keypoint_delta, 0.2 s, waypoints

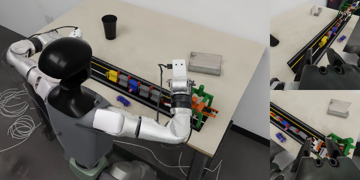R 161 775 746, 5 71 71, 100 -7 0, 36. L -208 783 948, 81 57 10, 12 0 -99, 36. Camera 923, 0 73 68, 100 0 0

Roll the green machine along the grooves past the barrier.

R528492494553489515539493486 L503498497506493497504493506
